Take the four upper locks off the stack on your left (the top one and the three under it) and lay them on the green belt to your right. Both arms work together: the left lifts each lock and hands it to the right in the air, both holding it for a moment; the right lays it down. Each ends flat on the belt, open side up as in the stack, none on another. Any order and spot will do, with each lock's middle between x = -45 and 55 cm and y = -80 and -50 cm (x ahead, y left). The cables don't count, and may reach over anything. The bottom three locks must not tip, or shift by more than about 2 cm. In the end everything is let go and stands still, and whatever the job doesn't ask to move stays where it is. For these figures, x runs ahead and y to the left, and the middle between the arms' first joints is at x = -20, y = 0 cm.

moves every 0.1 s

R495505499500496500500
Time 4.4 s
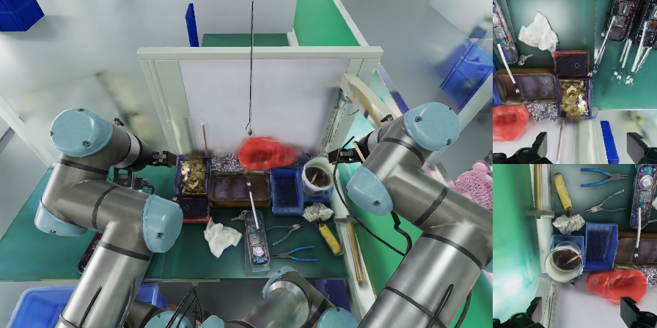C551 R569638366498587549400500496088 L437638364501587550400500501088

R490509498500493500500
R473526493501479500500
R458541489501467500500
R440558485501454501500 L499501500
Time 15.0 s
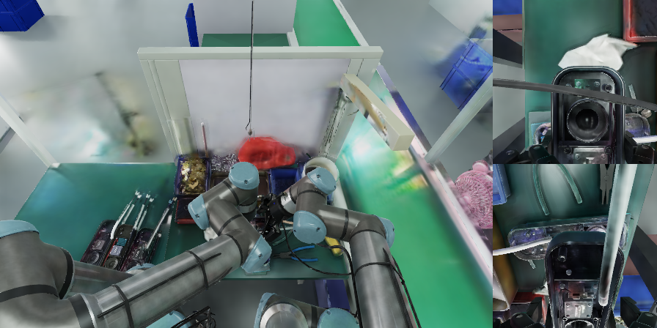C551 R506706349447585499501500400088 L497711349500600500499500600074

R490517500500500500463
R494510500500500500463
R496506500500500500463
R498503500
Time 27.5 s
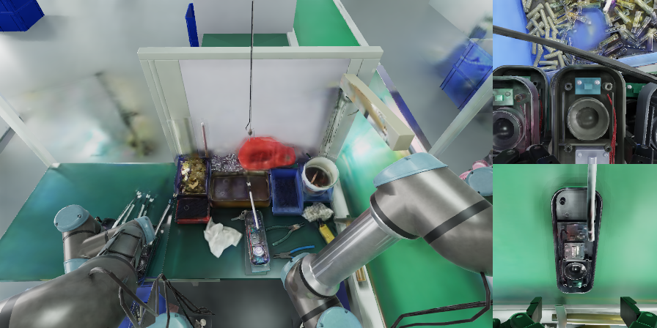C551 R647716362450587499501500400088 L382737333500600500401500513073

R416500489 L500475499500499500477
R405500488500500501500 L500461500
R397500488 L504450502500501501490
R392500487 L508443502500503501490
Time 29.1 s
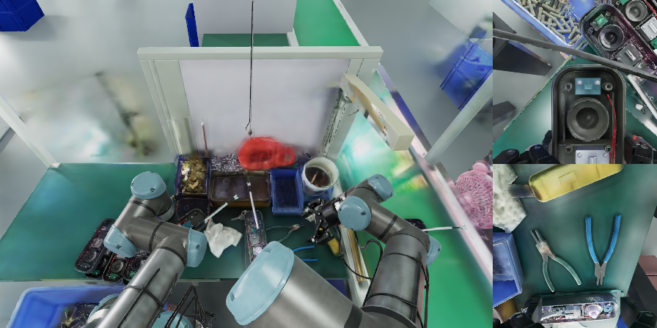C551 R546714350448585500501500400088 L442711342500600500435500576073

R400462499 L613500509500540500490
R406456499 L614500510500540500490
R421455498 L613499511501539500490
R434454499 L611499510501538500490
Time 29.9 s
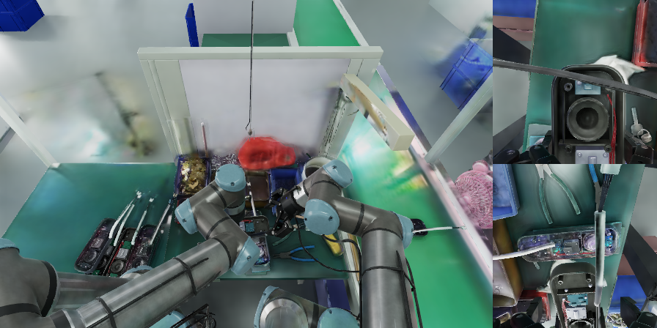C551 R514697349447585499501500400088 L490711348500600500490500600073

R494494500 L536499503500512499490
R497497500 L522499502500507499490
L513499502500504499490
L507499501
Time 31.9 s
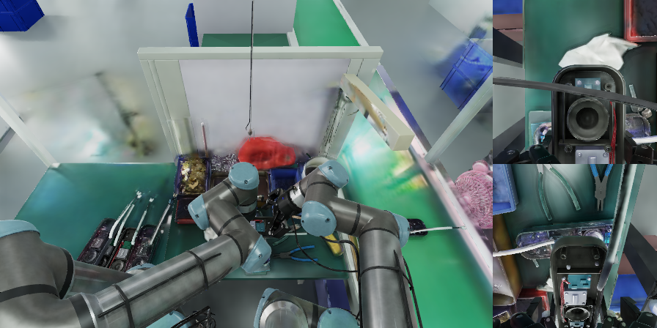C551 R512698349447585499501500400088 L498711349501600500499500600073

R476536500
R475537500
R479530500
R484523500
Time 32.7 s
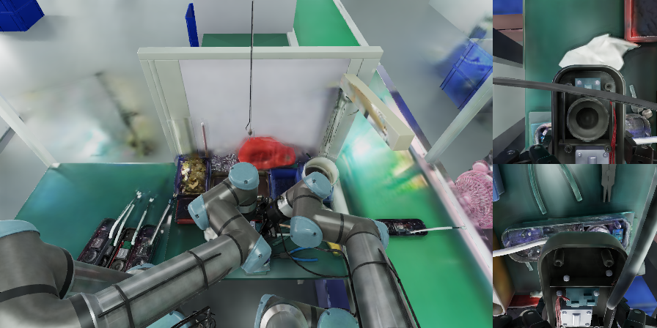C551 R504710349447585500501500400073 L497711349500600500499500600073

R498501500500500500477
R499501499500500500478
R499500499500500500478
R499500499500500500478
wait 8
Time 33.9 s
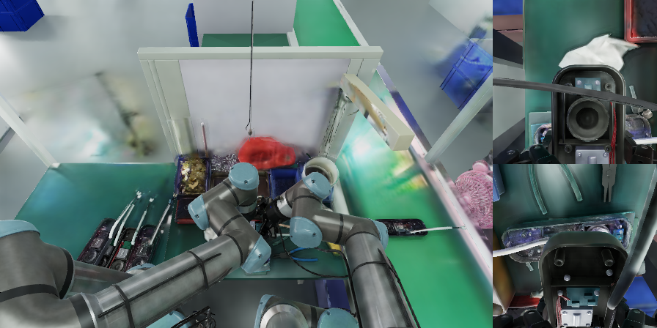C551 R504710349447585500500500400073 L497711349500600500499500600073

L501499500500500500515
L501499500500500500515
R503500499 L500495500500499500515
R506500499 L499490500500499500515
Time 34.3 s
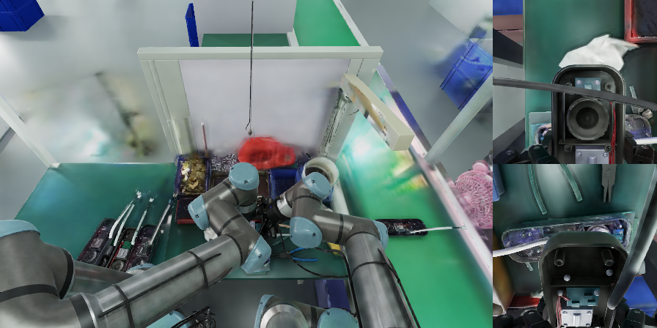C551 R504710349447585500501500400073 L497711349500600500499500600081

R522500499 L485482498501493500514
R536499499 L471476496500487500500
R559499499 L447473494500476500500
R577499499 L427472491500467500500
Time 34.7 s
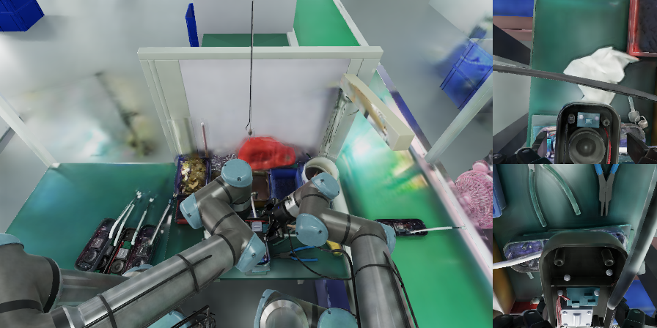C551 R512710348447585499501499400073 L491706348500600500489500599088

R594498499 L410478489500460500500
R606498498 L398485486500455500500
R613498497500499499490 L392492485500453500500
R618498497 L390497484500451500500
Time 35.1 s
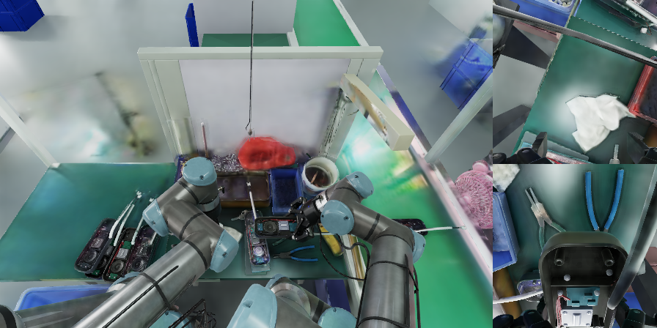C551 R537710349448585499501500400073 L468701345500600500455500589088

R620498495 L389505483500451500500
R621499493 L388511483500450500500
R622499489501500499490 L388519483500450500500
R622499485 L388526483500450500500
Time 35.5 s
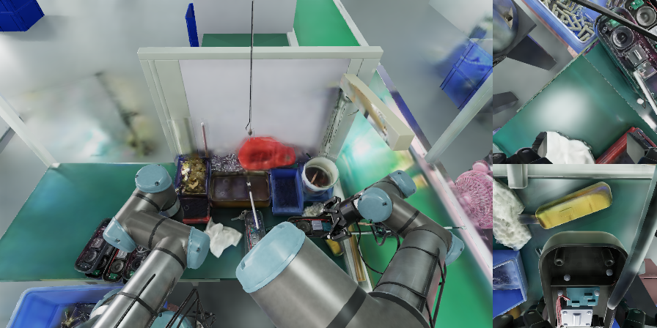C551 R566710349448585499501500400073 L441703341500600501422500563088

R622499481 L391531484500452500500
R622499479 L394534484499453500500
R622499477 L408535485499460500500
R623500476500500499490 L422536487499466500500
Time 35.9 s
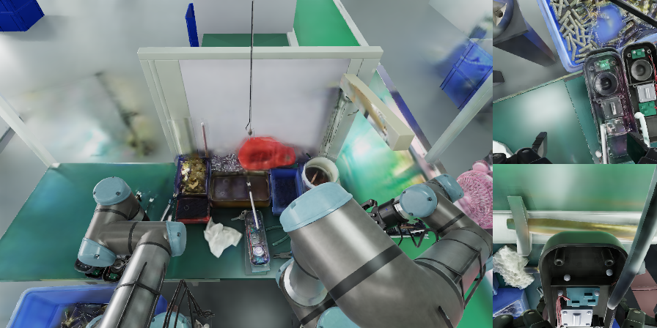C551 R595710346449586500501500400073 L416711337500600501404500529088

R622503476 L445532489499476500500
R622507476 L463529492500484500500
R618518476 L479521495500490500500
R614529476500500499490 L489514497500495500500
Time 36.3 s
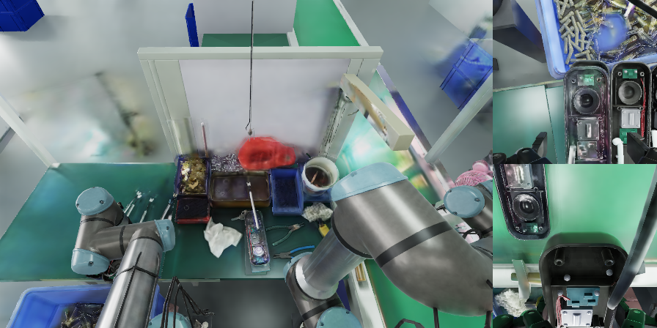C551 R624712341449586499501500400073 L406717335500600501401500513088

R602541478 L495509498
R592550480 L498505498
R572554484 L499503499
R556556488 L499502499
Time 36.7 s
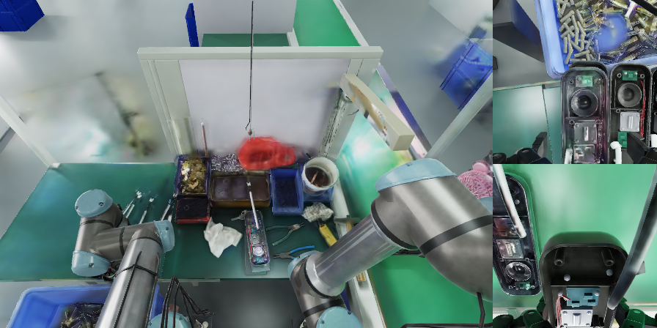C551 R647723337449586499501500400073 L405719334500600501401500512088

R537554492
R523551495
R513544497
R507538498
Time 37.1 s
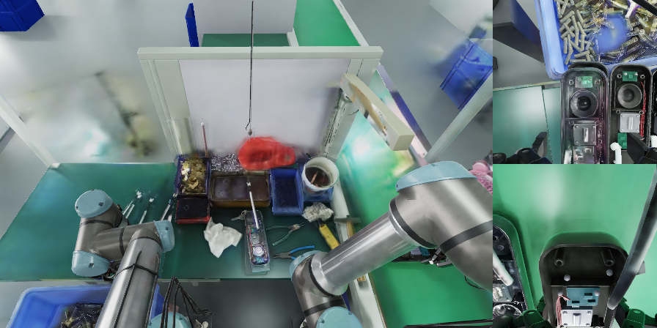C551 R654735336450586500501500400073 L405719334500600501401500512088

R502529499
R501522500
R500514500
R500508500
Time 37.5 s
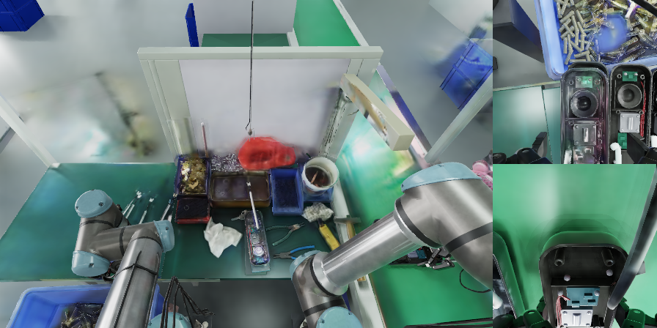C551 R654741336450586500501500400073 L405719334500600501401500512088

R500505500
R500502500
hold
hold
hold
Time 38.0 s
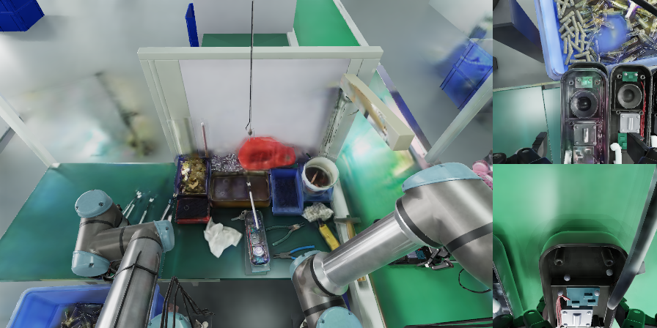C551 R654742336450586500501500400073 L405719334500600500401500512088

R500500500500500499515 L500504499
R500499500500500499515 L500508499
R500498500500500499515 L500519498
R500495500500500500515 L500530497500499500500
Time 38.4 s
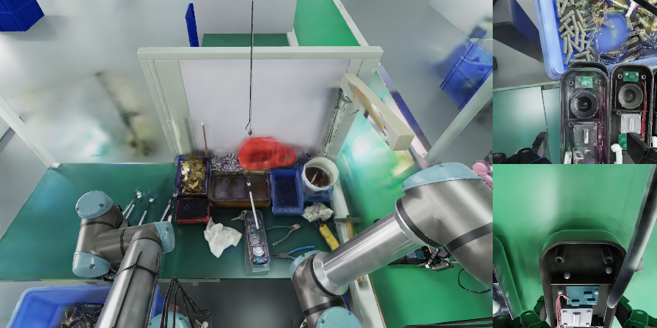C551 R654742336450587500501500400082 L405721334500600501401500512088

R501482500500500500511 L500538497
R500470500 L500543498
R501456500 L500541498
R501446500 L500539499
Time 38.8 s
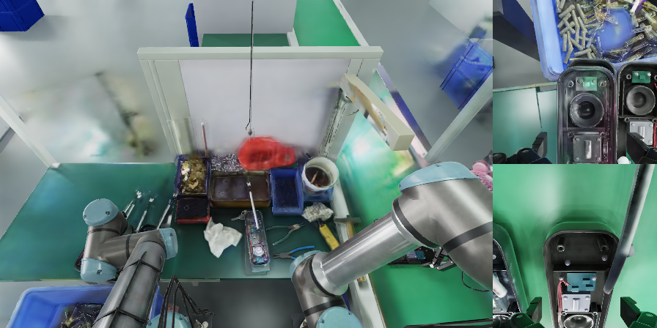C551 R654736336450586500501500400088 L405730334500600501401500511088

R501441500 L500530499
R501439500 L500522499
R501448500 L500514499
R501458500 L500509499
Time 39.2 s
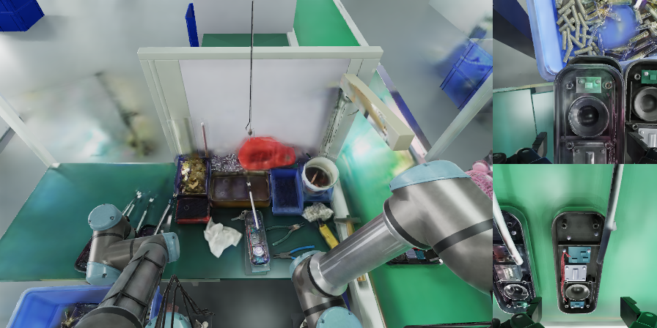C551 R654723336450586500501500400088 L405736334500600501401500511088

R501472500 L500505499
R501482500 L500503499
R501490500 L500502499
R501494500
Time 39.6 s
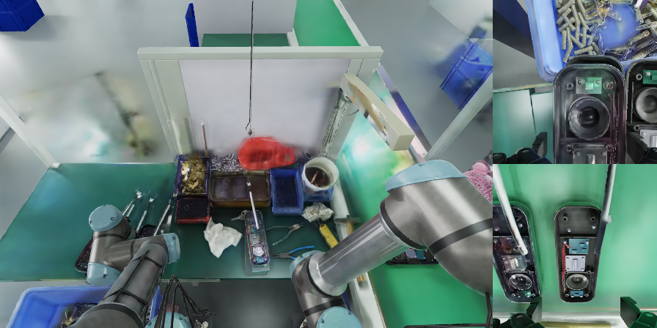C551 R654718336450586500501500400088 L405737334500600501401500511088

R501497500
R501498500
hold
hold
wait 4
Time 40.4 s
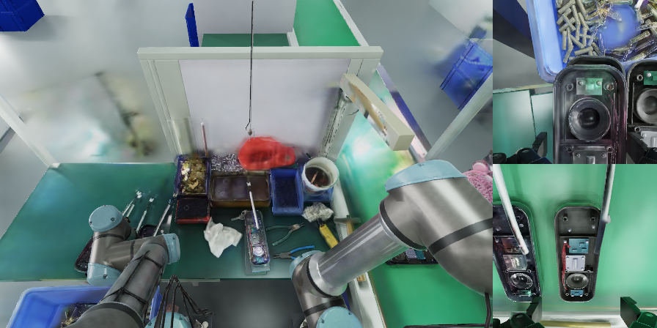C551 R655717336450587500501500400088 L405737333500600501401500511088

R497500501 L500500500500500500462
R493500502 L500500500500500500462
R481500505 L500500500500500500462
R468501507
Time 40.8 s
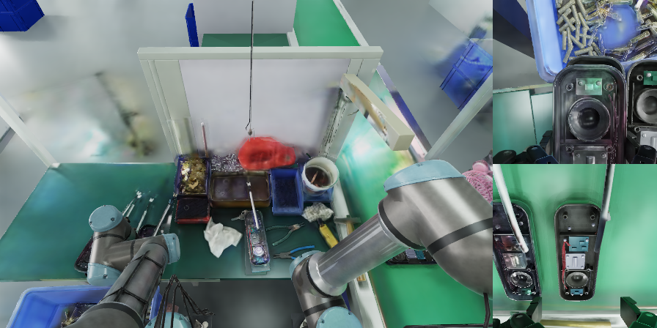C551 R653717336450587500501500400088 L405737333500600501401500511075

R449501512 L500494500500500500474
R433501515 L500488500500500500477
R416501518 L500474500500500500477
R405501519 L499460502500500500477
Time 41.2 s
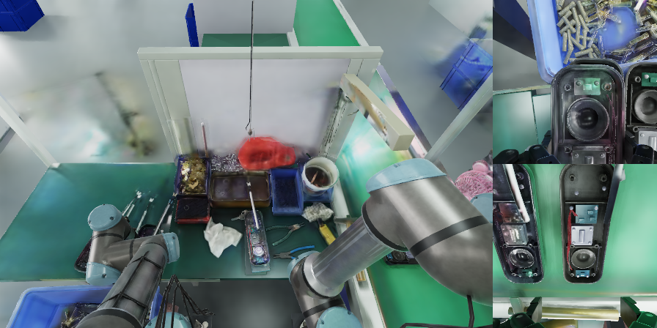C551 R638717339450587499501500400088 L405735333500600500401500511074

R397501520 L505450503500503500490
R393501520500500501500 L511443503500505500490
R391502520 L532441506500515500490
R390502520 L552441508501523500490
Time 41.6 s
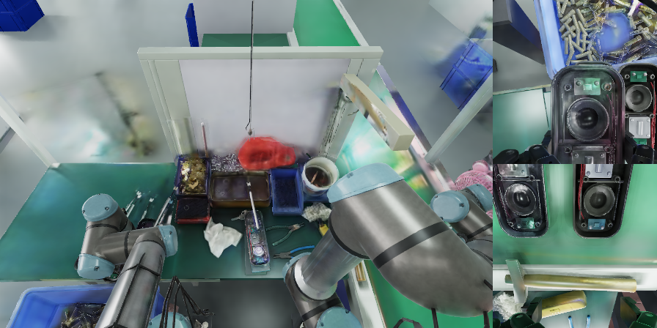C551 R613717343450587499501500400088 L408722334500600500401500516074

R389502520 L574451511501533500490
R389502519500500502500 L590462512501540500490
R389502518 L601475513500545500490
R389502516 L607485513500547500490
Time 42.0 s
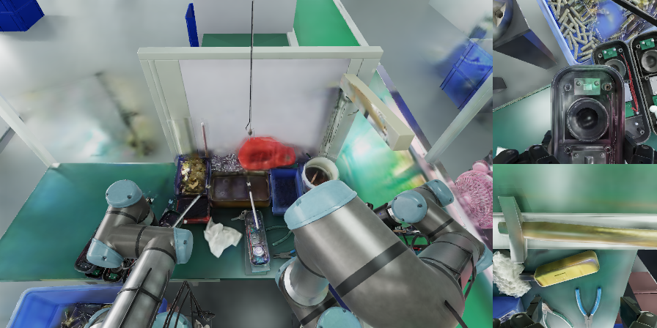C551 R587717347449586499501500400088 L428713338500600500411500545074

R389501514 L610491514500549500490
R389501512 L611495514500550500490
R389497508 L612497514501550500490
R389494506 L613498513500550500490
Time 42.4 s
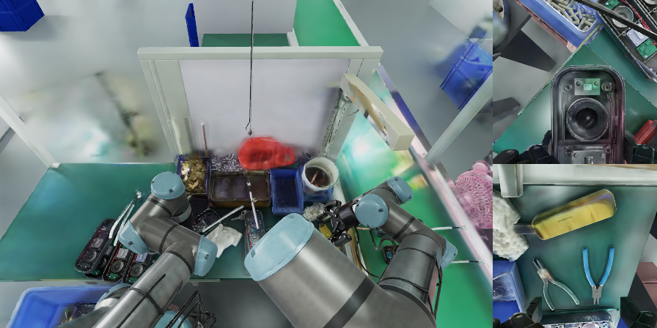C551 R560717349449586499501500400088 L454711342500600500436500577074

R390482503500500502500 L613499514501550500490
R391472502 L613499513500549500490
R398463501 L606499512500546499490
R404457499 L598499511500543499490
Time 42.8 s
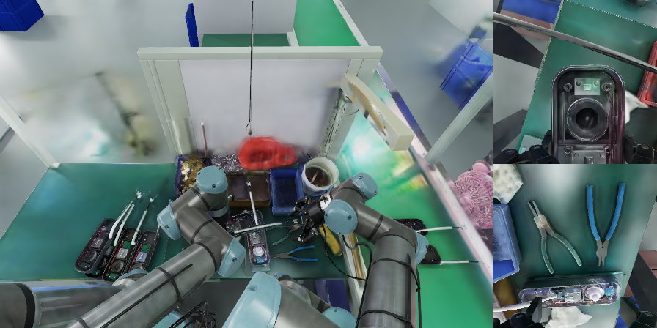C551 R534711350448585500501500400088 L480711346500600500472500596074

R419455499 L578499509500534499490
R432453499 L560499507500526499490
R450461499 L539499504500516500490
R464468499 L523499503500509500490
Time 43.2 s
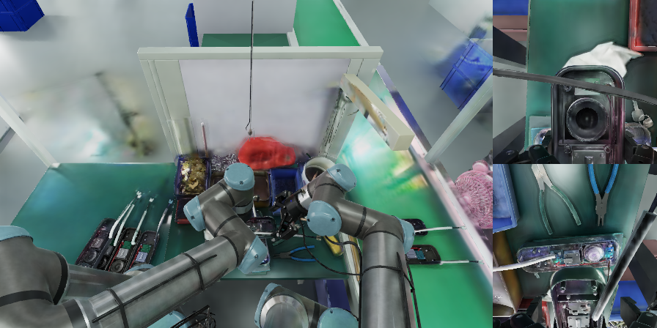C551 R518700349448585499501500400088 L495711348500600500495500600074

R477479499 L513499502501505500490
R487488500 L507499501
R493494500 L504499501
R496497500 L503499501
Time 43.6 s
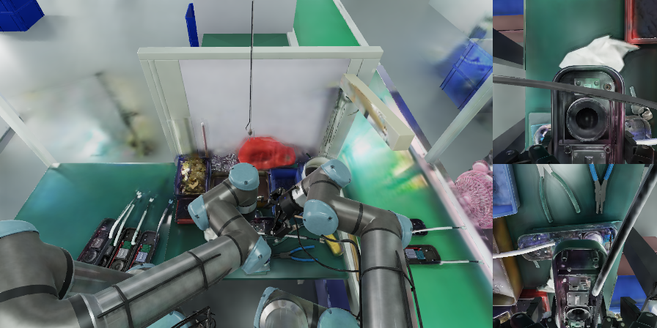C551 R514697349447585499501500400088 L497711349500600500498500600074

R497498500 L502499501
R498499500
hold
hold
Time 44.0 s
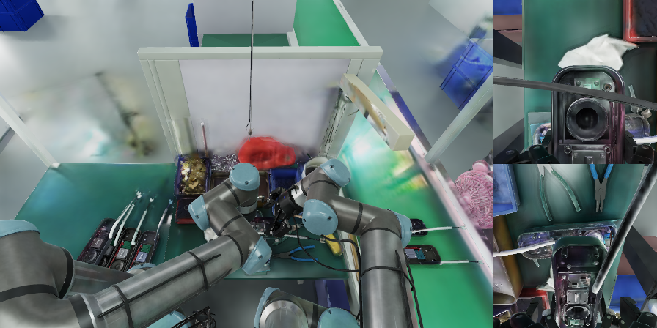C551 R513696349447585499501500400088 L498711349500600501499499600074

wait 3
R496507500
R492513500
R484524500
R478533500
R475537500
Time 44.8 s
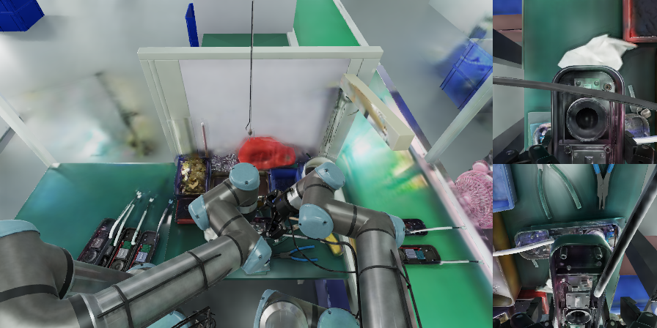C551 R510701349447585499501500400088 L498711349500600501499499600074

R475538500
R479531500
R484524500
R490515499500500501463
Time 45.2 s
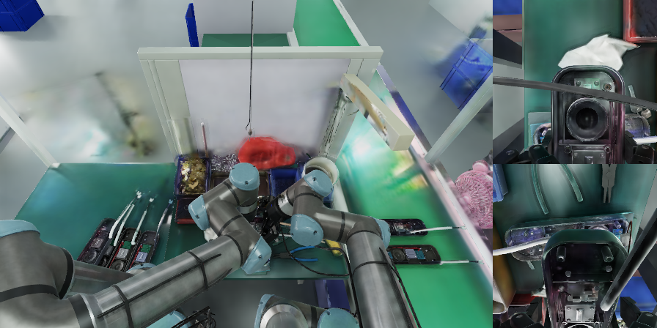C551 R505708349447585499501500400088 L497711349500600500499500600074

R494509499500500501463
R497505499500500501463
R498503499
R499502500500500500477
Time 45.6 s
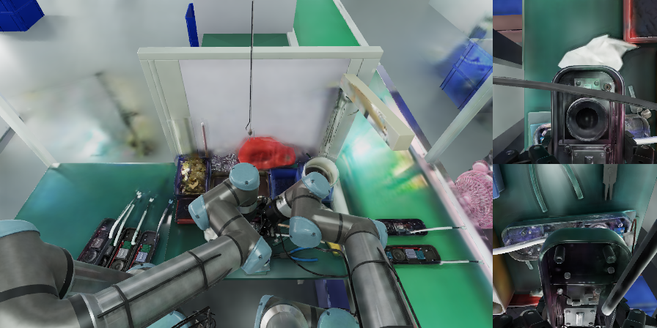C551 R504710349447585499501500400074 L497711349500600500499500600074

R499502500500500500477
R500501500500500500477
R500501499
hold
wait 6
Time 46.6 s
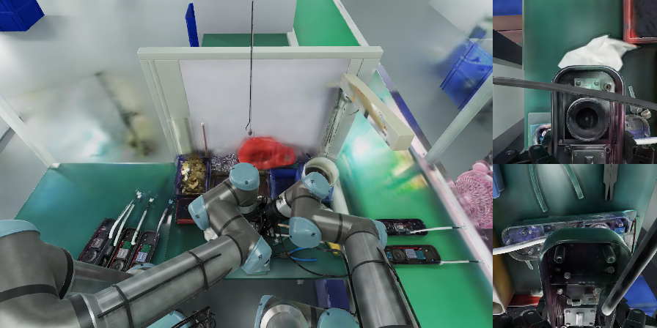C551 R503710349447585500501500400074 L497711349500600500499500600074

L501499499500500499514
L501499499500500499514
R503501499 L500495499500500499514
R506501499 L500491500500500499514
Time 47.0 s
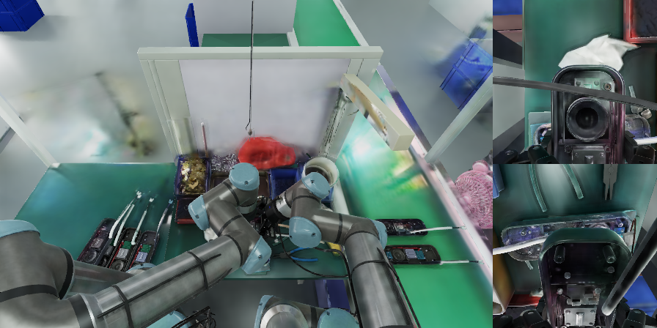C551 R504710349447585499501500400074 L497711349500600500499500600081

R520501499 L491482500500497500513
R532501499 L481476500500495500500
R553501499 L462473499500489500500
R570500499 L446471499500485500500
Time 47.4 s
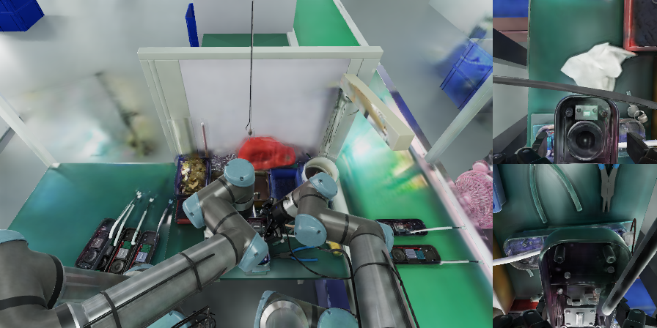C551 R511710349447585499501500400074 L493706349500600500494500600088

R587499499500500499490 L426478498500479500500
R599499498 L411484498500475500500
R607499497 L400491497500472500500
R611500496 L393496496500470500500
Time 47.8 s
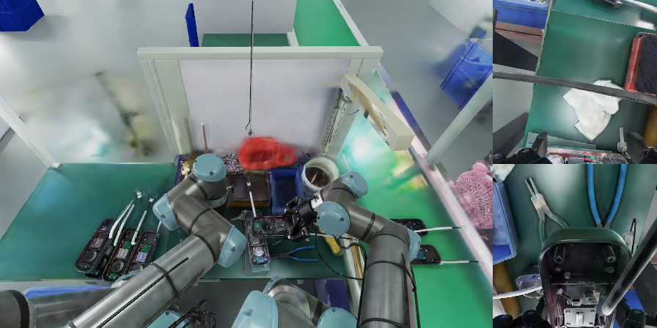C551 R533710350447585499501500400074 L473701348500600500475500597088

R614500493500500499490 L389499495500469500500
R615500491 L388500495500469500500
R615500482 L387501495499468500500
R615499474 L387501494499468500500
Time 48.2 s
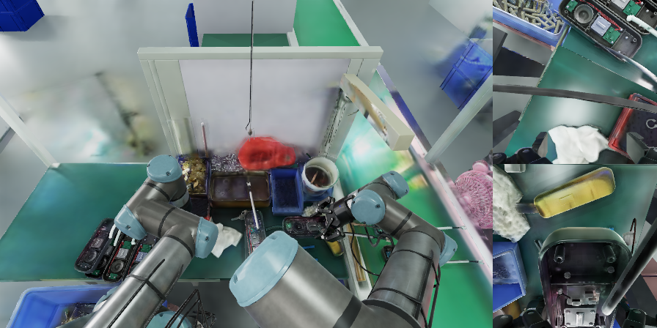C551 R561710349448585499501500400074 L447701347500600501451500587088

R615500463500500499490 L386501494499468500500
R615500455 L386501495500468500500
R615500448 L386500496500468500500
R615500444500500499490 L386500496500468500500
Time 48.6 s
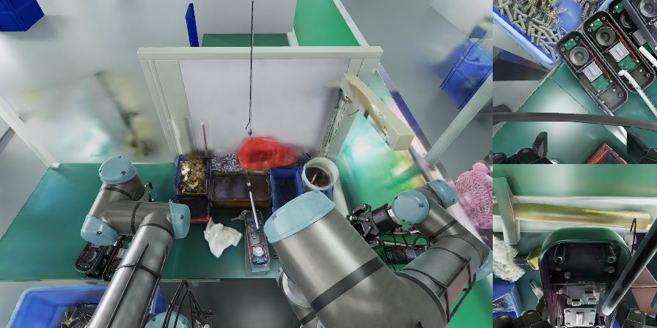C551 R589710341448586499501500400074 L419701345500600500429500570088

R614500441 L386505496500468500500
R614500440 L386510495500468500500
R613505440500500499490 L388519495500469500500
R612511439 L391526495500470500500
